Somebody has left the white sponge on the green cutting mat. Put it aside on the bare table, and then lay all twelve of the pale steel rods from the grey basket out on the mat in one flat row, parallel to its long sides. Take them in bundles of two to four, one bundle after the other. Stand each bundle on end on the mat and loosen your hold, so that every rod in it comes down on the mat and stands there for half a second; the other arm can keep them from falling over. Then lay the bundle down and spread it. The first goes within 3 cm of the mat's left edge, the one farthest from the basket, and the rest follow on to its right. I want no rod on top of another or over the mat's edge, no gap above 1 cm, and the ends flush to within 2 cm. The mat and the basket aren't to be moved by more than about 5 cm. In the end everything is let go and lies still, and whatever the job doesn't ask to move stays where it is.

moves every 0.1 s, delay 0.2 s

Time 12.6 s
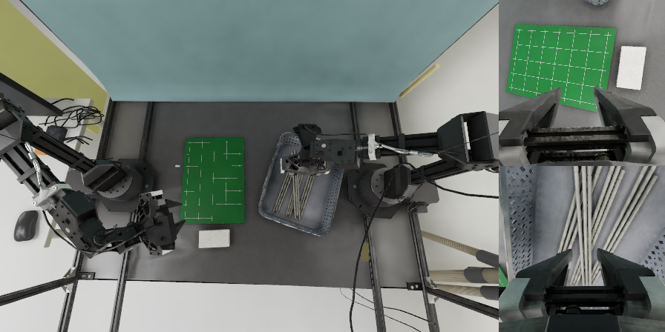C573 R543685299500600500600500497031 L452649264554577534521527406040

R502514494 L497485513502501485500
R503513495 L498487510502501487500
R504513495 L498488510501501488500
R504513496 L498488509501502487500
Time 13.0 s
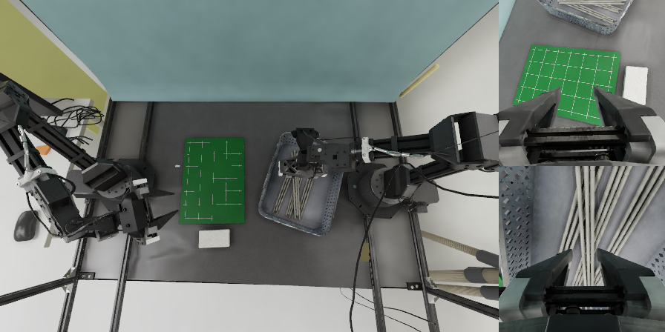C573 R542688298500600500600500496031 L450643269569564533525522406040

R504511496 L499492507502501491500
R504509496 L500493505502501492500
R504509496 L500494504501501492500
R504510496 L500493504501501492500
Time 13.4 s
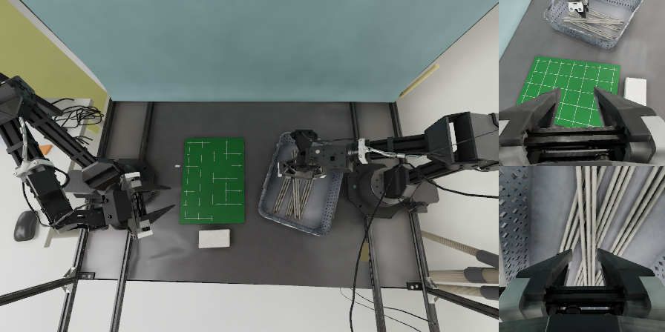C573 R542691298500600500600500496031 L449639272577556532527517405040

R505510497 L500494504501501492500
R505510497 L500494504501501492500
R505509497 L500495503501501493500
R505507496 L501497502502501496500
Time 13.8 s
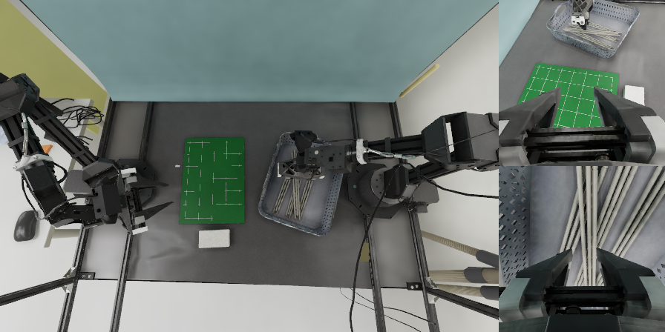C573 R542692298500600500600500496031 L448637274582549529527512405040

R505506496 L502499500503500498500
R505505497 L503500499
R505505497 L503501499503500499500
R505505497 L503501498503500500500
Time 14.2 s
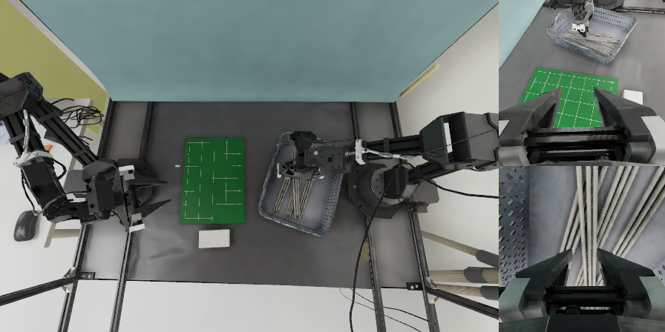C573 R542693298500600500600500496031 L448636274583547529527510404040

R504504497 L502501498
R502502498 L502501499
hold
hold
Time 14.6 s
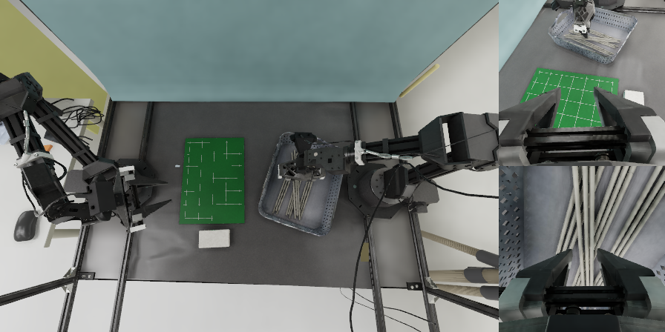C573 R543694297501600500600498497031 L448636274583547530527512405040

hold
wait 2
R501505499
R501508498
R500507498
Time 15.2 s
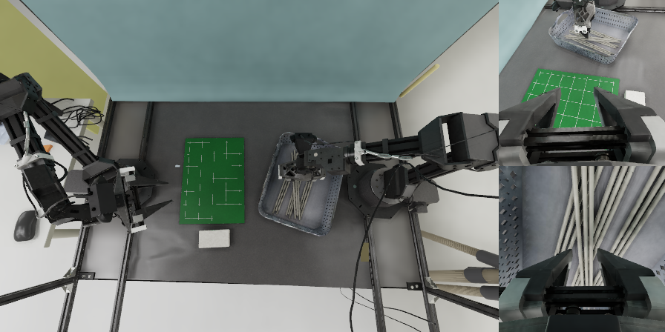C573 R543694297502600500600498497031 L448636274583546530527513405040

R499506499
R499507500
R500508500
R500507500
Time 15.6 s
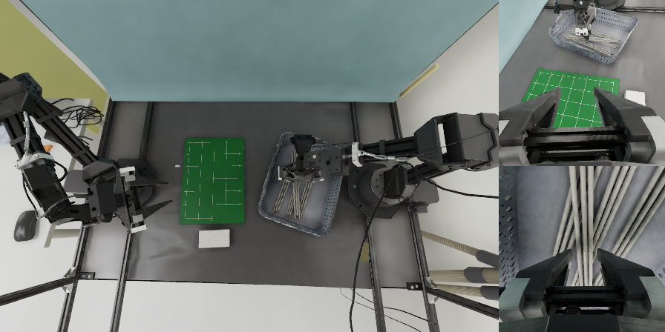C573 R543697296502600500600498497031 L448636274583546530527513405040

R499506500
R499506501
R499504500
R500503501
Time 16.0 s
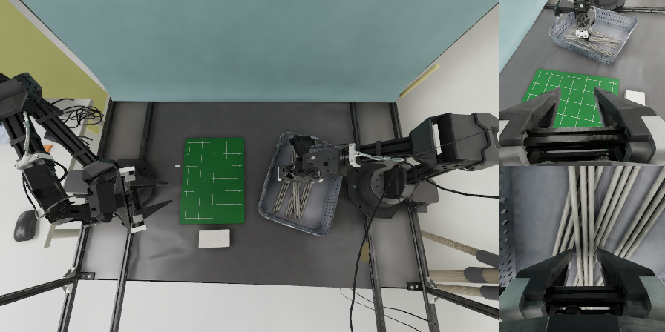C573 R543699296502600500600498497031 L448636274583546530527513405040

R500503501
R500503501
R500503501
R500503501
R500503501
R500503501
R500501501
R500499501
R500499501500500500480
R500499500500500500480
R501500500499500499488
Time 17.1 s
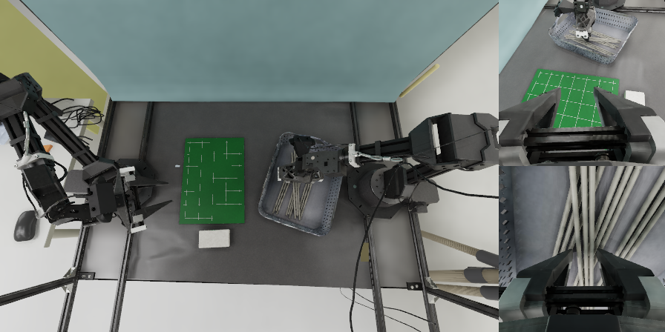C573 R543699296502600500600498497023 L448636274583546530527513405040

R500500501500500500493
R500499501500500500493
R500500501500500500493
R500496500
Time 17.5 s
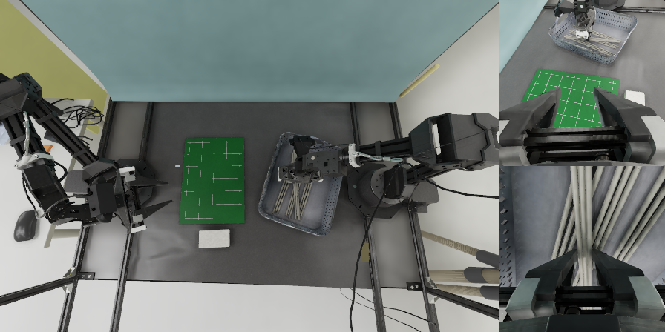C573 R544699296503600500600497497018 L448636274583546530527513405040

R500492500
R500478500
R497464501
R494450501
R493442501
R493458501500499503490
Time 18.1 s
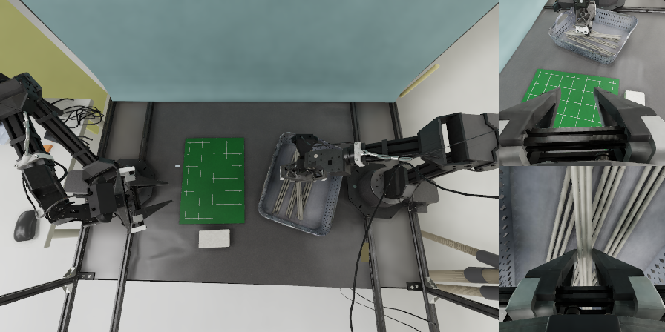C573 R545691296505600500600495496018 L448636274583546530527513405040

R494477500
R494490500500499503504
R493492501
R493492501500499503500
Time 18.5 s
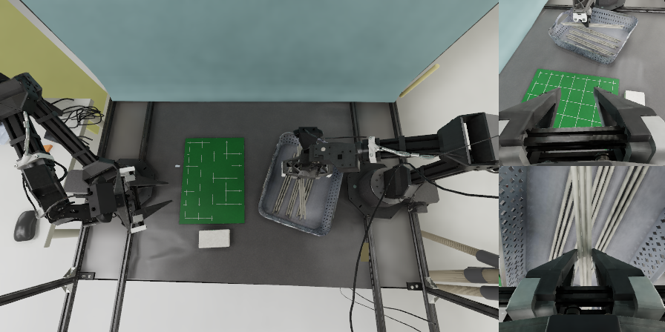C573 R545682296505600499600495496018 L448636274583546530527513405040

R494493500
R495494500
R497497501
R498498501
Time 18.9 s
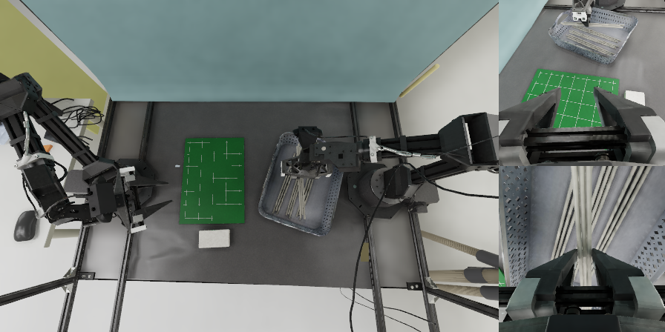C573 R544681296503600499600497497018 L448636274583546530527513405040

hold
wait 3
R495486500
R490472500
R490474500
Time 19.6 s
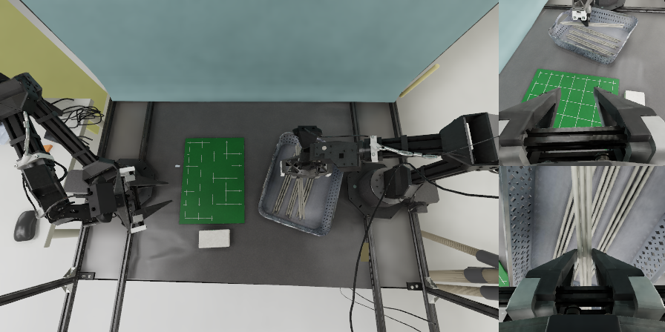C573 R543679296502600499600497498018 L448636274583546530527513405040

R484476497506500501500
R477475494511499502500
R470472492514497502500
R478483493510497501500
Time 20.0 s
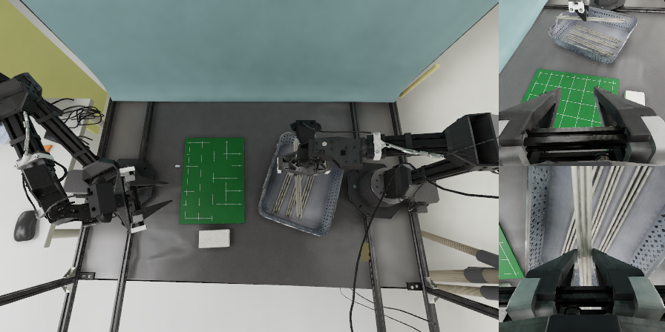C573 R537669296501600505600499498018 L448636274583546530527513405040

R476489494510498501500
R470492493512499501500
R463491490515498501500
R472494491511498501500
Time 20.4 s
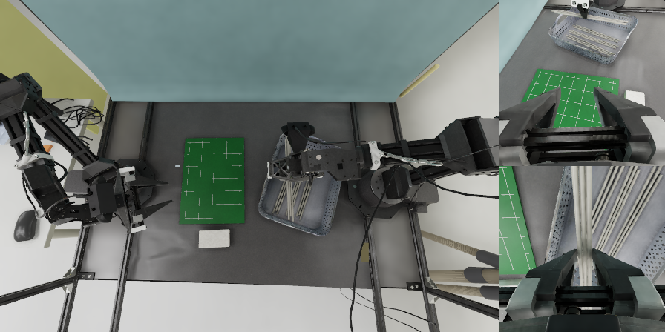C573 R526663293498598520600502501018 L448636274583546530527513405040

R471495492511498501500
R466495494513499502500
R460495491515498502500
R471497492511498501500
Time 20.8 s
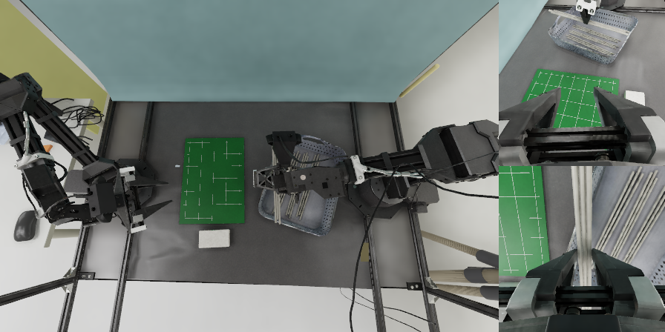C573 R517661291496595531600503504018 L448636274583546530527513405040

R470497493511498501500
R465497495513499502500
R460497493515498503500
R471497493511498503500
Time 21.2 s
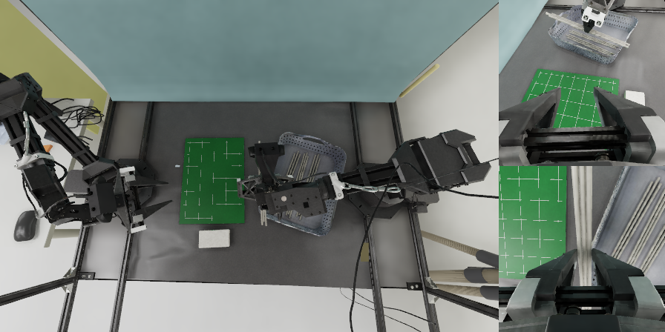C573 R505660288493590544600504507018 L448636274583546530527513405040

R470496493513498503500
R465496495516499503500
R466496495516498503500
R465496494518497504500
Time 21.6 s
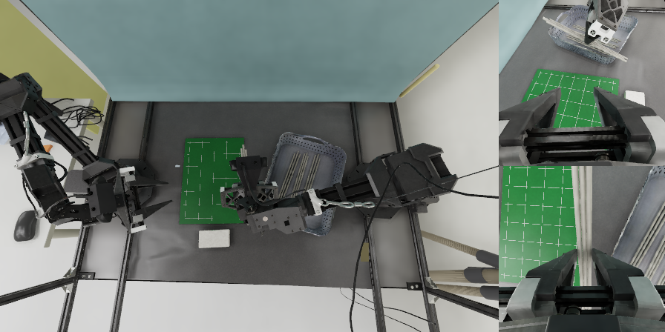C573 R494660285490582557599505511018 L448636274583546530527513405040

R462495494521497505500
R463494495524496505500
R467493495524496505500
R472491495524496506500
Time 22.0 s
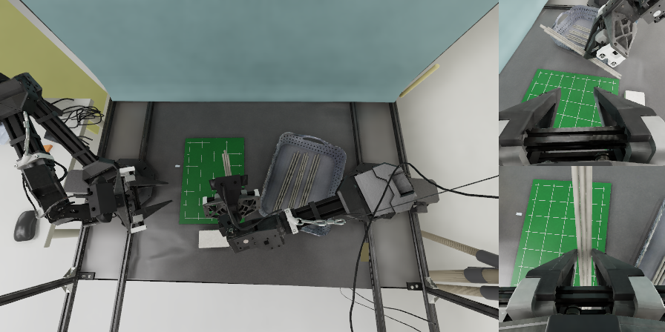C573 R481660283484567573598506516018 L448636274583546530527513405040

R476490496525496506500
R481490497525495506500
R484489497525495506500
R487489498525495506500
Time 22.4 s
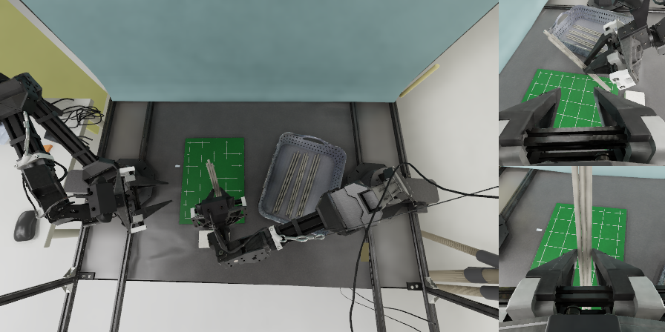C573 R473660281477544587597504524018 L448636274583546530527513405040

R490489498524496506500
R494488498524496506500 L507505502
R498490499525496506500 L515509505
R500491498525495506500 L525516510
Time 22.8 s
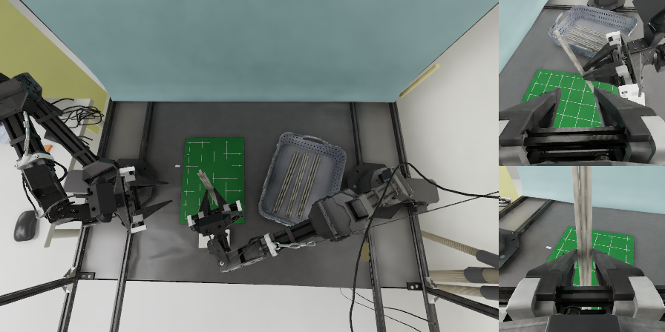C573 R469659281470518594595502530018 L449636274584546529527512404040

R500491498525495505500 L531522514
R500493497517496504500 L522518511
R500496498509498503500 L522518511
R500499498504499502500 L522519509
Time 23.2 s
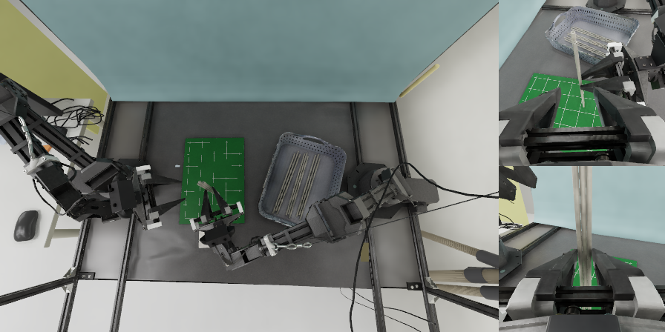C573 R469658281465493594594498535018 L458641277584546530528512405040

R501500499503499502500 L521518510
R500501499502499502490 L517516510
R500500500502499502504 L515514507
R500500500 L513513508
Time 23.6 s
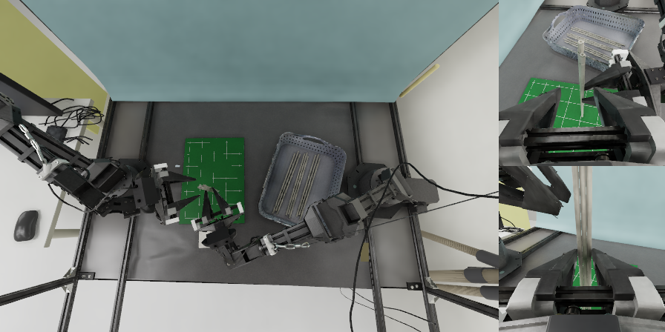C573 R468660281465490593594498535018 L465646279584546529527512404040

R501499500 L510511507
R501498500 L506508506
R500498500502500502490 L504507505500500500490
R500497500 L504507505499500500490
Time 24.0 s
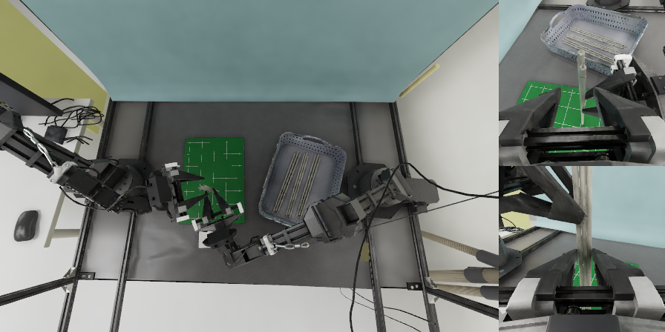C573 R468661281465490593594498535018 L470649280584546529526513404040

R500497500502499502504 L505507506500499500493
R500495500 L505508507
R500494501 L505508506
R500495501501500502490 L503506505
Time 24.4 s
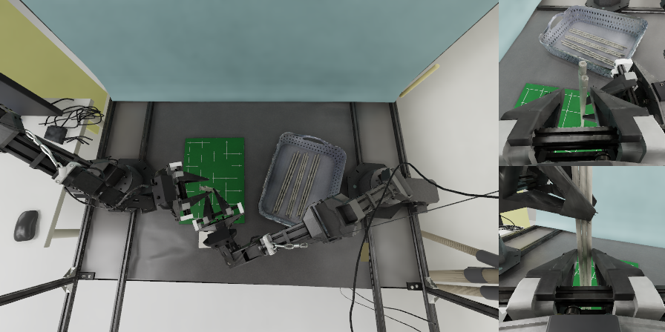C573 R468662281465490593594497535018 L472650281584545529526513404030

R500494501 L501503504
R500494501501500502504 L499502504
R500493501 L498502504
R500493501 L498502503
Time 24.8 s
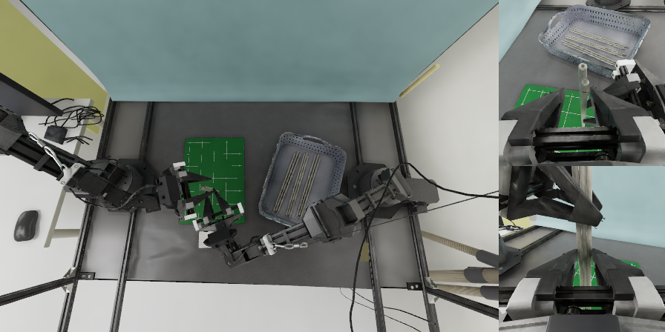C573 R469663281465490593593497535018 L473651281584546529526513404030

R500494501501500502490 L498501503
R500495501 L498501503
R500496500500500501504 L498502503
R500497500 L498501502
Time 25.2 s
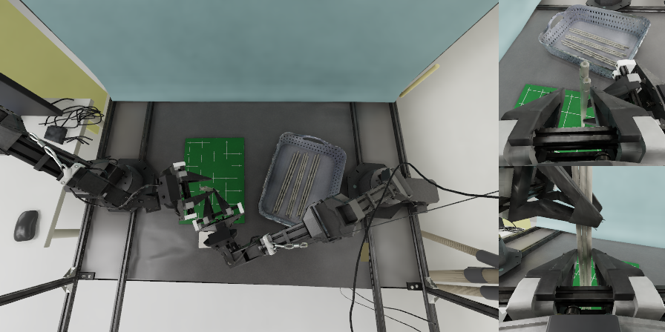C573 R468662281464489593593498536018 L473651282584546529526513404030

R500497500
R500497500500500500490
R500497500
R500497500500500500504
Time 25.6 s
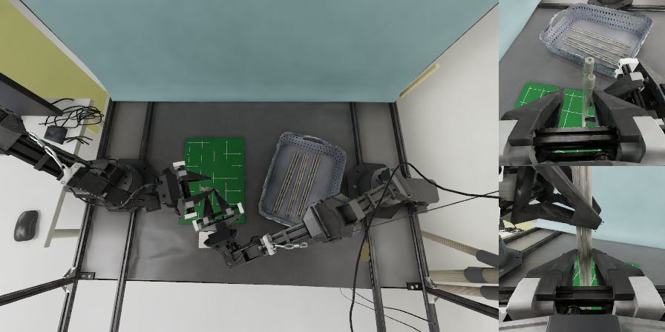C573 R468662281464488593593498536018 L473651282584546530527513405030

R500498500
R500498500
R500498500500500500490
R500498500
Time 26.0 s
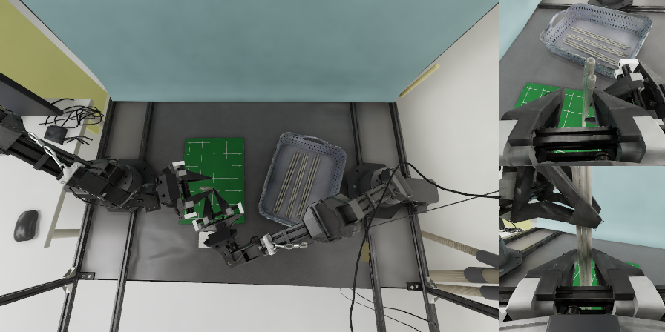C573 R468662281464488593593498536018 L473651282584546530527513405030

R500498500500500501504
R500498500
R500498500500500500490
hold
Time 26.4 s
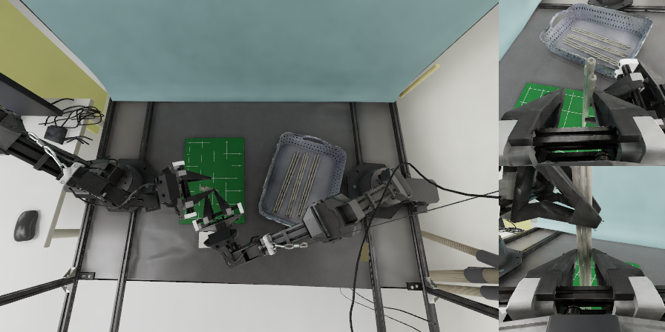C573 R468662281464488593593498536018 L473651282584546530527513405030

R500499500500500500504
hold
R500500500500500500490
L501501497
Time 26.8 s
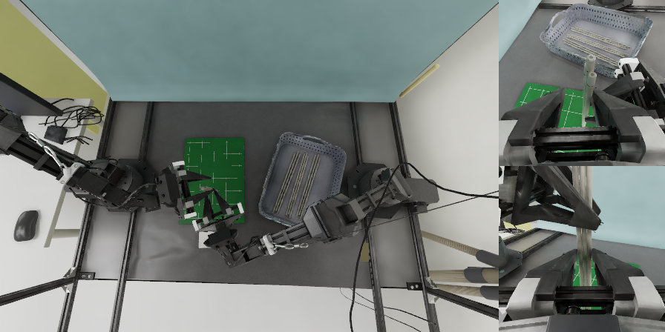C573 R468661281465488593593498536018 L473651282584546530527513405030

R500500500500500500504 L502501494
L502502491
R500500500500500500490 L503501489
L503499491499501500477
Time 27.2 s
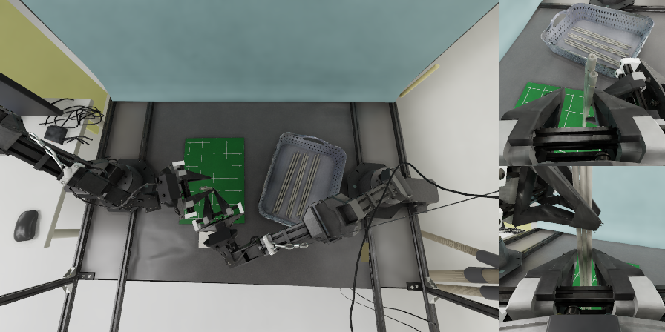C573 R468661281465488593593498536018 L473652282583546531528513405030

R500500500500500500504 L503497493499501499477
L503498495499501499487
L503497496
R500501498500499500490 L502497497
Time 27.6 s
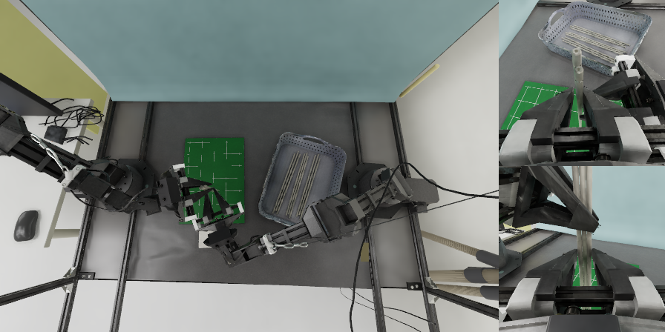C573 R468661282465488593594498535018 L473652281583546530527513405005

L502497497
R500501498500499500504 L502497497
L502499498
L501499498
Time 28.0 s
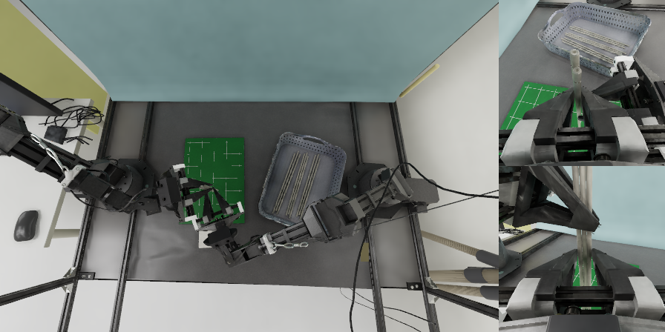C573 R468661281465488593594498535018 L473652280584546530527513405004

R500500499500500500490
hold
R500500500500500500504
hold
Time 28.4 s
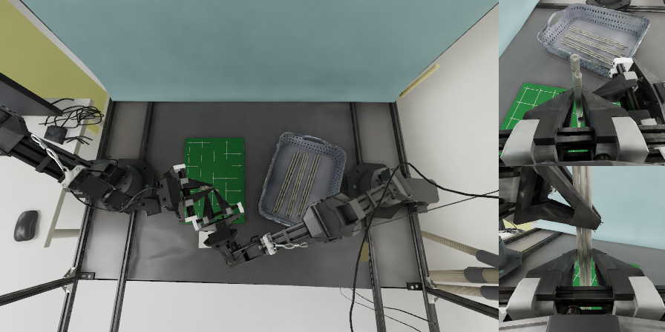C573 R468661281464488593593498536018 L473652280584546530527512404004

R500501501500500500509 L500502500
R500503501 L500503500
R500505502 L500506500
R500508502 L499508501
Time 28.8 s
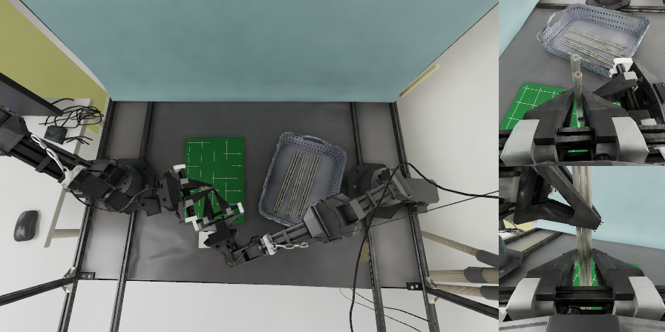C573 R468661281464488593593498536018 L473652280584546529527512404004

R500510502 L498509501
R500511503 L497512502
R499513504 L497513503
R499515504 L497514503
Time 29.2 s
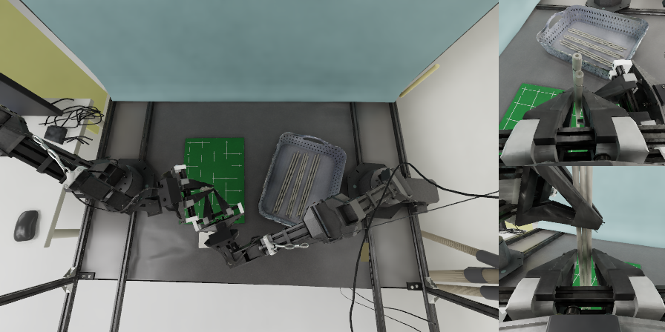C573 R468661281464488593593499536018 L474652280584545529527511404004

R500517504 L497513503
R500519505 L497513504
R500521505 L497512504
R500522505 L496511504
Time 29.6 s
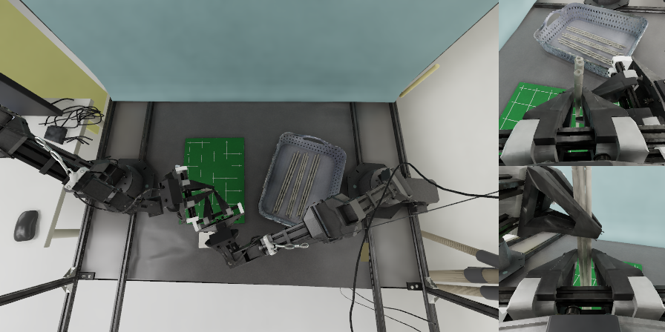C573 R468661281464488592593501537017 L474655279585545528527511404004

R500520504500501497514 L496510504501499502505
R500518504 L497508504501499502505
R500517504500501497496 L497507504
R500517504500501497495 L497506504
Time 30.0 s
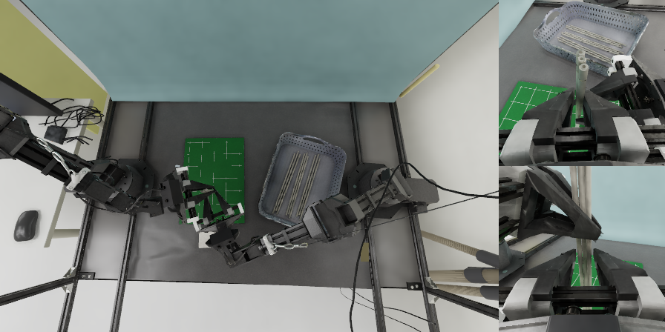C573 R468662281464488592593501537029 L474656279585545528527511404007

R500517504500501497495 L497506504
R500513503 L497505504
R500507503 L498504503
R500503503 L499502502
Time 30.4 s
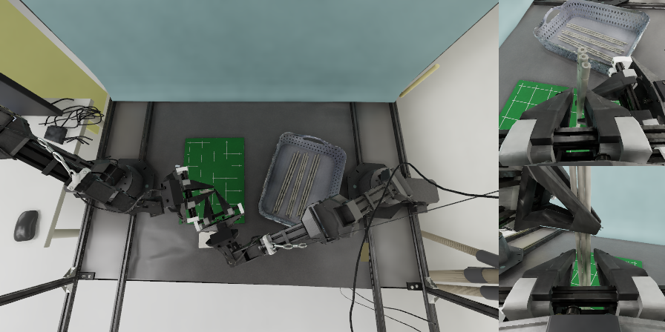C573 R468666281463488592593499537021 L473657280584546529527512404008

R500501502
hold
hold
hold
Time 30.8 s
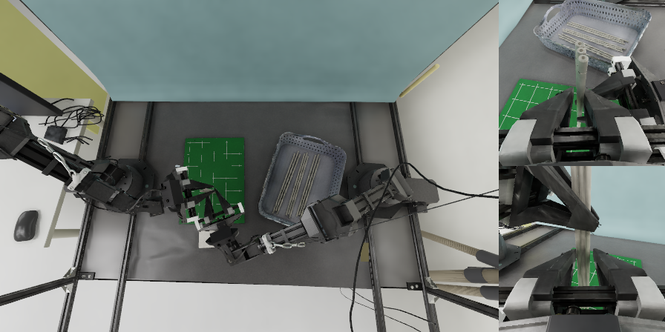C573 R468667281464489593593498536021 L473658280584546529527512404008

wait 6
R500500500500500500494
R500500499500500500494
R500500500500500500489
R500500499500500500490
R500501499500500500494
R500500500500500500494
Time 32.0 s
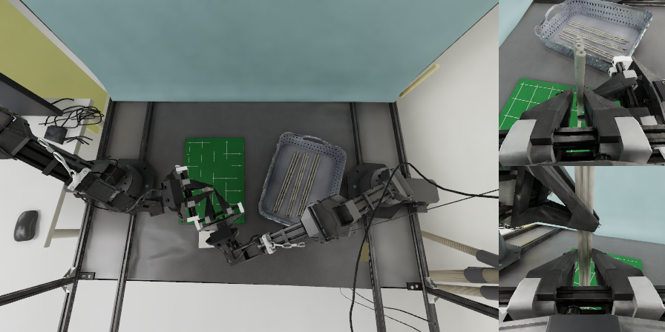C573 R468667281464489593593498536017 L473658280584546529527512404008

R500500500500500500494 L500495500500500500514
R500500500500500500504 L501490499500500500514
R500495500 L489483494500500499508
R500489500 L478476490
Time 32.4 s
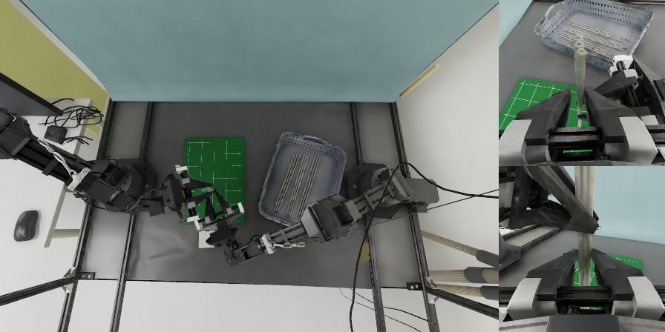C573 R468667281464489593593498536017 L472658281583547530527513405020

R499485500495499501500 L472470486499501498519
R499483502489498501500 L470469487499502499519
R499480501486498502500 L471469489498502499511
R498481501485497503500 L472467489
